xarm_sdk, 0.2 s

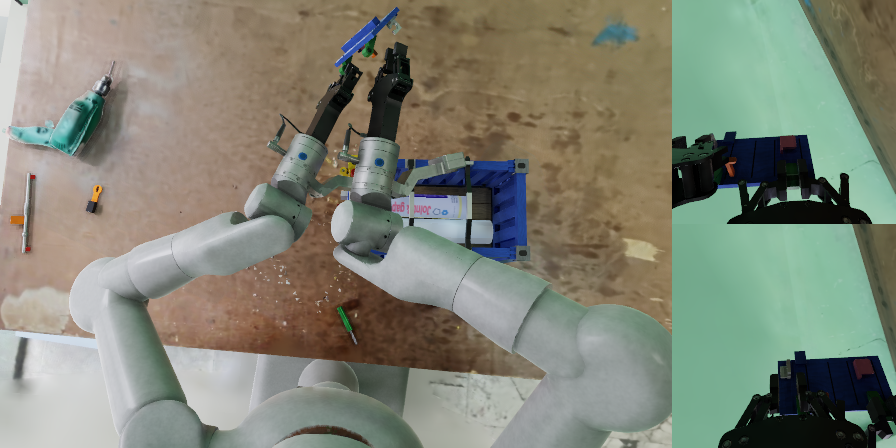R 609 0 400, 100 -2 -5, -3 41 -91, 17. L 602 67 326, 95 -27 -15, -3 41 -91, 11. Camera 265 32 1150, 12 2 -99, 16 -99 0
right.set_servo_cartesian([608.9, 0.0, 400.1, -92.9, 23.8, -92.4])
right.set_gripper_position(210)
left.set_servo_cartesian([602.0, 66.9, 326.1, -99.6, 22.4, -109.4])
left.set_gripper_position(137)

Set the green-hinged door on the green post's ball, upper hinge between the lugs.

right.set_servo_cartesian([627.5, 1.9, 397.0, -93.0, 23.9, -92.4])
right.set_gripper_position(196)
left.set_servo_cartesian([601.8, 66.7, 326.2, -99.5, 22.4, -109.5])
left.set_gripper_position(0)
